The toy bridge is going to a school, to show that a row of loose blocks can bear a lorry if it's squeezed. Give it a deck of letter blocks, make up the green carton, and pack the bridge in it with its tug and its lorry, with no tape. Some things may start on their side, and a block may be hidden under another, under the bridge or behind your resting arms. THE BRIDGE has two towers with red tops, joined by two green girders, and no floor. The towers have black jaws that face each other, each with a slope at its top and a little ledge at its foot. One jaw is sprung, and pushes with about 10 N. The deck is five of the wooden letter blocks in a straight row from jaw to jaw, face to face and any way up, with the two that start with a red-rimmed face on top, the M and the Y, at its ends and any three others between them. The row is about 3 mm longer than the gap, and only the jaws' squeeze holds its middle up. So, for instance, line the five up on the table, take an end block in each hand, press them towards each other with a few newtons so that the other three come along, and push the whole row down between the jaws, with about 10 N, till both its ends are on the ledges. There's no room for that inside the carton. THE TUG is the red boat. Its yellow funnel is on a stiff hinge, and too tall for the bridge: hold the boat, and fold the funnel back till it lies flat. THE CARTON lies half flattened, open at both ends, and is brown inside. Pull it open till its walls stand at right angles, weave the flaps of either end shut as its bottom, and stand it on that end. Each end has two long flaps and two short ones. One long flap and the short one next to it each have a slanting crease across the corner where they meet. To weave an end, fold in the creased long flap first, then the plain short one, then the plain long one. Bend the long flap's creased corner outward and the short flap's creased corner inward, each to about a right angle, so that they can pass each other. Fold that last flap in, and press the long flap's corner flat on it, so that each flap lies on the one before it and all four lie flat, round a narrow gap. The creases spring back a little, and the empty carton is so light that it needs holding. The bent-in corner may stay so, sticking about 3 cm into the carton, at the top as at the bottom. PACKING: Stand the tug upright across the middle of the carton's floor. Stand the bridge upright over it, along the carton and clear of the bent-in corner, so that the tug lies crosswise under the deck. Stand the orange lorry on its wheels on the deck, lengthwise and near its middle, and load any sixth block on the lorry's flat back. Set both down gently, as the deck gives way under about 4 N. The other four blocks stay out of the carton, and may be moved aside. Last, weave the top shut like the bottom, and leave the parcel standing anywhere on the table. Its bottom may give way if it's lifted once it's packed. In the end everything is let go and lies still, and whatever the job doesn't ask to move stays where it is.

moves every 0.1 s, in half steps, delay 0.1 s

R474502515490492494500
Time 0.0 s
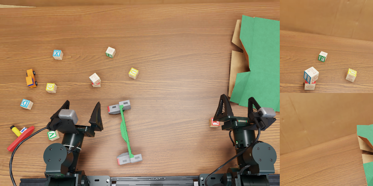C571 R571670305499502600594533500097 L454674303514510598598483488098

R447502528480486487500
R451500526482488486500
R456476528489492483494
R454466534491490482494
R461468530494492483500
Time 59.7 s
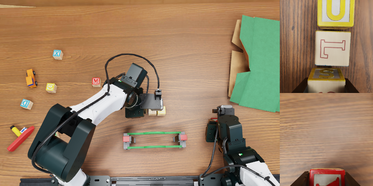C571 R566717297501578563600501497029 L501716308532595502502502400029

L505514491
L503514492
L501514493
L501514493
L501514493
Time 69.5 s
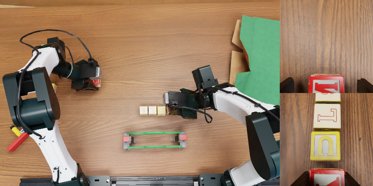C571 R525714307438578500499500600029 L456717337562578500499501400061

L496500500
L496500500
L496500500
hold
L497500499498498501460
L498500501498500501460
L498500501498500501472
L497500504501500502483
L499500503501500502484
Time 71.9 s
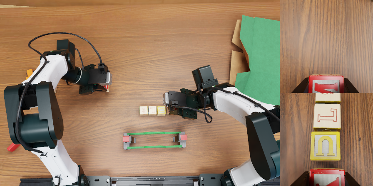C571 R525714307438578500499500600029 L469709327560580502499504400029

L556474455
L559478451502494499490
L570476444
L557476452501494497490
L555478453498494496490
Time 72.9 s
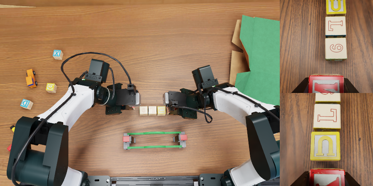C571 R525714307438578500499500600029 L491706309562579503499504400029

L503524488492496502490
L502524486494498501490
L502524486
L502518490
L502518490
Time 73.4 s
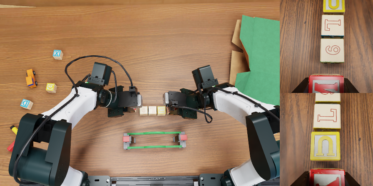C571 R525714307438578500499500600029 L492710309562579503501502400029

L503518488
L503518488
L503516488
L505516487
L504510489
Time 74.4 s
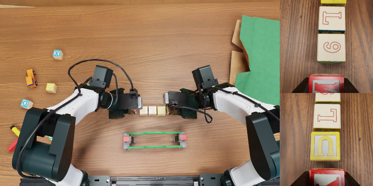C571 R525714307438578500499500600029 L492714307562579502501501400029

L501498497
hold
hold
hold
hold
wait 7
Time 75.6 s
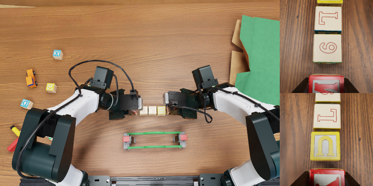C571 R525714307438578500499500600029 L492714307562579502501501400029

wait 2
R498504501 L506504499
R494508501 L511508499
R496508500 L508508498
R496514495 L507510496
R496518495495502498490 L508514498
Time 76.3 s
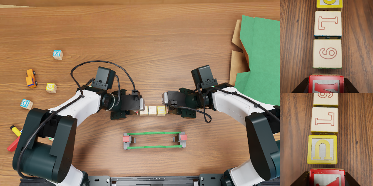C571 R524714308437578501498497600029 L494714307562579502501503400029

R496518493493502499490 L507514496
R500518491492502497490 L503514496
R503518492492502497490 L498514496494498501490
R503518492492502497490 L498512496494498501490
R503518492492502497490 L498512496
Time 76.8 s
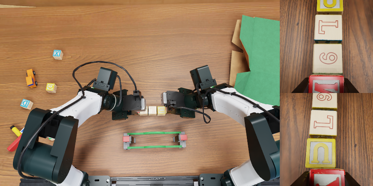C571 R523714308437578502498496600029 L495714307562578503501503400029

R503518492492502497490 L498512496
R503516492492502497490 L498512496
R502512495495502498490 L499510498
R501506497 L500504500
hold
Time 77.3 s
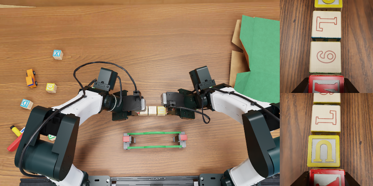C571 R524716307438578500499500600029 L494716306562579501501501400029

hold
hold
R496504500 L505502502
R490506498 L511506499
R486504494499498503490 L515504495498502496490
R485500492498498505490 L517502489497504495490
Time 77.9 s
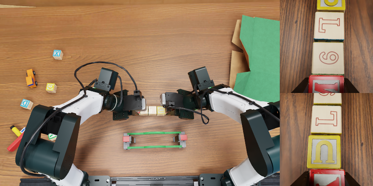C571 R522717307438578500499499600029 L496716307562578502502501400029

R488496493498498505490 L514498489497504495490
R482494491497496508490 L520496486496506493490
R479494488495494509490 L525492483497508490490
R478492486496492511490 L525492483497508488490
R478492486496492511490 L525492483497508488490
R478492486496492511490 L525492483497508488490
R478492486496492511490 L525492483497508488490
R478492486496492511490 L525492483497508488490
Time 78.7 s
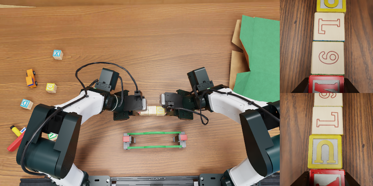C571 R522717307438578500499500600029 L495717307562579502502501400029

R479492488496492511490 L525492483495508489490
R479492488496492511490 L525490483495508489490
R479492488496494511490 L525490483497508488490
R479492488496494511490 L525490483497508488490
R479492488496492511490 L523490484495508489490
R479492488496492511490 L523490484495508489490
R479492488496492511490 L525490483497508488490
R479492488498494510490 L523490484497508488490
R479492488498492510490 L523490484495508489490
R467464505505492515490 L534460501506510484490
R456434524513490523490 L545432520514512478490
R452418521512488525490 L551416518512512474490
R447404519514488529490 L554400516513514472490
R448384516514488529490 L554382514515514471490
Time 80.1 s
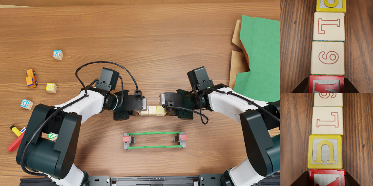C571 R522715307438578499499500600029 L495715307561579501502500400029

R449370514514488529490 L554368510515514471490
R451362513514488529490 L554362510515514471490
R452362510514488529490 L553360508514514469490
R453364508514488529490 L551362504514514469490
R453366505514488529490 L550364502514514469490
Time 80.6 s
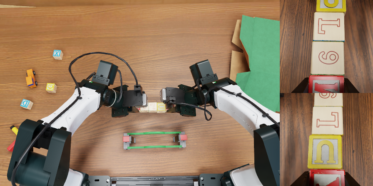C571 R522702307438578499499500600029 L495702307561579502502501400029

R454372498513488527490 L550370493515514471490
R455378491513488527490 L549376487513514472490
R461404470508488525490 L543400466507512474490
R466426454504490522490 L538422450502512477490
R468436442502490521490 L539434439501512475490
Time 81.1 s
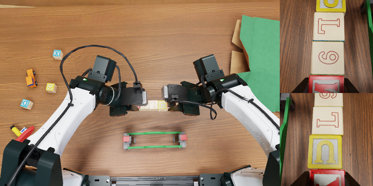C571 R522691304437578501499498600029 L495691304561579503501503400029

R469446433499490521490 L538444428499512476490
R470454425500490522490 L538452422499512476490
R470458425502490523490 L538454422501512475490
R471460423502492521490 L537458420501512475490
R472462425502492521490 L535458421499510476490
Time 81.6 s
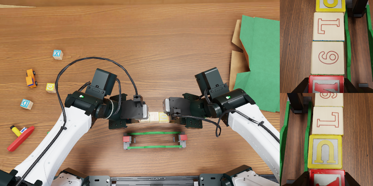C571 R523689291437578500498498600029 L496689292562579502500503400029

R473464426502492521490 L534460423500510478490
R474464428500492522490 L532462424500510478490
R474464451499492521490 L532462447499510476490
R474474464499494521490 L530472461498510479490
R474486470500494518490 L530482465498510479490
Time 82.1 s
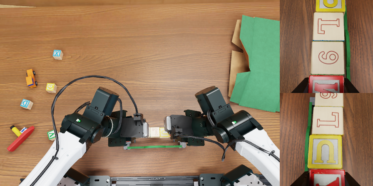C571 R523689281437578501499498600029 L496689281562578503501503400029

R478496477499494516490 L529492473498508481490
R479494488499494516490 L527492482498508481490
R479494494498494514490 L526490490497508484490
R479494494496494515490 L524490490497508484490
R480492496498494514490 L524490490497508484490
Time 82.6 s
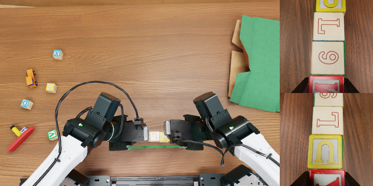C571 R523694279438578500499500600029 L496694279561579502501501400029

R480490496498496514490 L523488493497508484490
R481490498498496514490 L522486494499506485490
R484490499500498513490 L520488495499506485490
R484488499500498513490 L518486496499506485490
R484484499500496513490 L518482496499506485490
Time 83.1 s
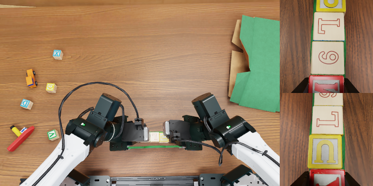C571 R523697279438579499499500600029 L496696279561579501501500400029

R484480499500496513490 L520480495501506484490
R484480499502496513490 L520478495501506484490
R485478501502496513490 L518476496501506484490
R485478501502496513490 L518476496499506485490
R485478501502496513490 L518476496501506484490
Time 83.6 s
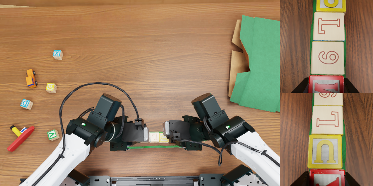C571 R523697279438579499500501600029 L496697279561579501501500400029

R485478501502496513490 L518476496501506484490
R485478501502496513490 L518476496499506485490
R485478501502496513490 L518476496499506485490
R485478501502496513490 L518476496499506485490
R485478501502496513490 L518476496499506485490
R485478501502496513490 L518476496501506484490
R485478501502496513490 L518476496501506484490
R485478501502496513490 L518476496499506485490
R485478501502496513490 L518476496499506485490
R481482494501494515490 L524478490500508482490
R477486489500492518490 L530480483501510479490
R479494488499492516490 L530490483499510480490
R477498489499492516490 L528494484498510481490
R483506493499494512490 L523504489497508486490
R488516495499496507490 L517512489497506490490
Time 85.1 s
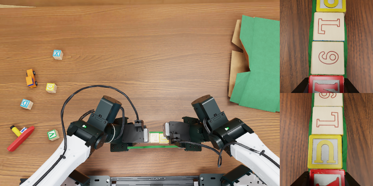C571 R523700279438578500500499600029 L496700279562579502502502400029

R495532494497498504490 L510528488495504494490
R503542492493500499490 L502538486493502499490
R505538488492500497490 L498534483492502502490
R508528489494502496490 L497526484492502502490
R513528489495502494490 L492524484493500504490
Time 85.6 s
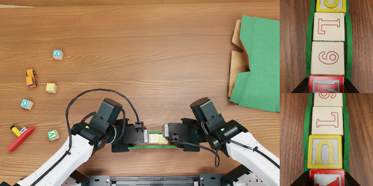C571 R523706279437578500500500600029 L496706279561579502502501400029

R515530490494502492490 L490526485494500505490
R517528489495504489490 L488526484493500508490
R521530488494504487490 L485528483492500511490
R524534486493504486490 L481530480492498511490
R526538485492504484490 L479534479491498513490
R526538485492504484490 L479534479491498513490
R526536485492504484490 L479534479491498513490
R517522494497504490490 L488518488495498507490
R511506504500504496490 L496504497499498503490
R510510502499504494490 L496504497
R510510502499504494490 L494506496
R512510501499504494490 L494506496
R512510501499504494490 L496506495
R512510501499504494490 L494506496
R510510502499504494490 L494506496
R512510501499504494490 L496506495
R512510501499504494490 L494506496
R512510501499504494490 L494506496
R512510501499504494490 L496506495
R510510502499504494490 L494506496
R510510502499504494490 L494506496
R512510501499504494490 L496506495
R512510501499504494530 L496506495497500504529
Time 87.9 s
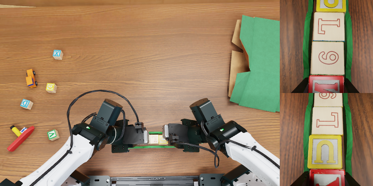C571 R523707279437578500499500600029 L496707279562579502502501400029

R512510501499504494530 L496506495499500503529
R512512501499504494519 L495506498499498503519
R512512501499504494500 L491506500
R511508504501504493500 L494506501
R510506506502504495500 L495504503
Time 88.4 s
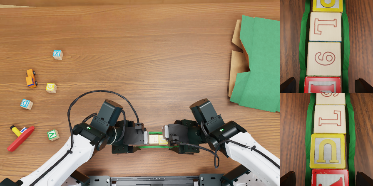C571 R523707278438578499500501600057 L496707278562579500501499400057

R494480519508502503500 L503478521510498497500
R478454528514498511500 L514452538517498489500
R481452520512498510500 L510454529513498494500
R488452512508498507500 L505460515507500496500
R503432501502498504500 L491444500501500502500
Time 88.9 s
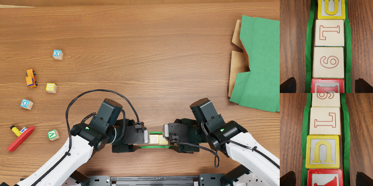C571 R523706278438578500500500600057 L497704278563578502501501400057

R513408498499498503500 L481418498499500503500
R500414513508496507500 L492422515508500498500
R487438524516494510500 L502446528514502493500
R488464517513494509500 L503474521509502496500
R491472513510496506500 L503480516507502496500
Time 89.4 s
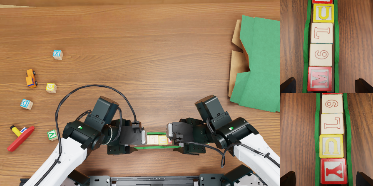C571 R526698276440580497501504600057 L494696276560580499501498400057

R491472513510496506500 L503480516507502496500
R491472513508496507500 L503480516507500496500
R492474511508496507500 L504484513505500497500
R495484507504498505500 L504490507
R496492502 L502494504
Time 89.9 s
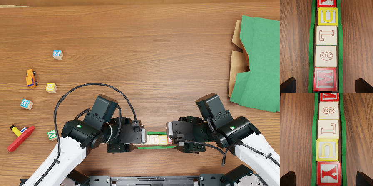C571 R525694278438578499499501600057 L495694278561579501501501400057

R498496501
hold
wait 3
L494502510492486506500
L485506520482474513500
L479502535477460518500
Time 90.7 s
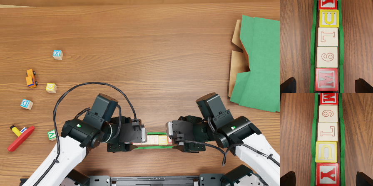C571 R524694278437578499499500600057 L494693279560580501504498400057

L472502543477452520500
L462498545479448521500
L454500547479448521500
L443502548481448520500
L437504549481450520500
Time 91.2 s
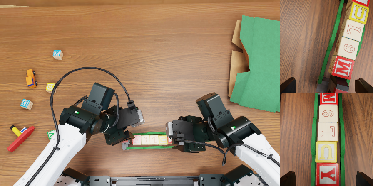C571 R524694278437578499499500600057 L488692287551586504534484407057

L428504548480450519500
L422504549480452519500
L441506535487466515500
L439508530489472514500
L428508526486470513500
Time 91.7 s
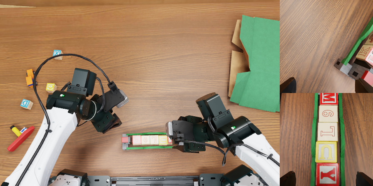C571 R524694278437578499499500600057 L476691295543590507559478422057

L428508526486472513500
L425508523488474512496
L418508520486474513496
L415510517487476515500
L414512511487476515500
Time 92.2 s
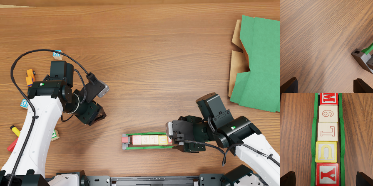C571 R524694278437578499499500600058 L462691300538592507574474438054

L411512504486476513500
L407510501485476514500
L407512496484476512500
L406512490484476512500
L413512485484478512500
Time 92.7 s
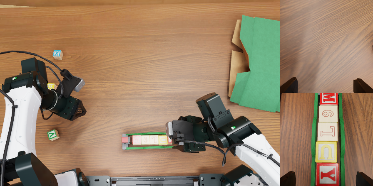C571 R524694278437578499499500600058 L442691301532594505587472460054

L413512478482478513500
L413512471479476512500
L422512471481478511500
L423514466479476512500
L423514460477472511500
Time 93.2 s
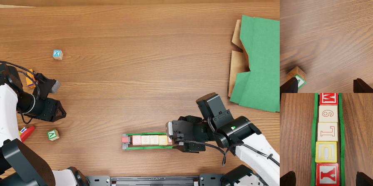C571 R524694278437578499499501600058 L427691297528596502594473480054

L437512466480478510500
L440514463478474511495
L439512456474468510495
L431516454469460510500
L429518459468456511500
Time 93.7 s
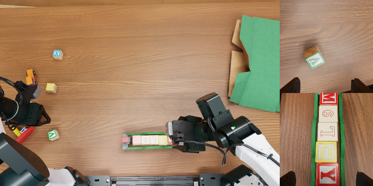C571 R524694278437578499499501600058 L414692291526597496597474503049

L422518473468456511500
L417518485468456511500
L413520491467456509500
L416522492464454509500
L420524490464454509500
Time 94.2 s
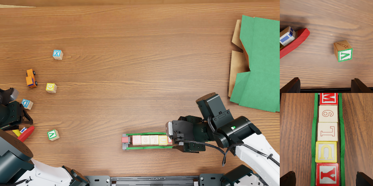C571 R524694278437578499499501600058 L398695290526596487592480534049

L422526491465454510500
L429526490464454509500
L437528489466456508500
L456524488472466507500
L463524487472470507500
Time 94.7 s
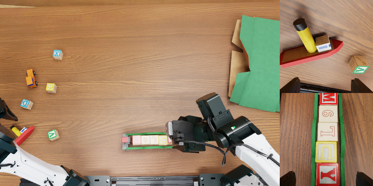C571 R524694278437578499499501600058 L385698291529593480579488560049

L467520487474472506500
L465524488474472506500
L475522485478478504500
L484518486482488504500
L493512486487494504500
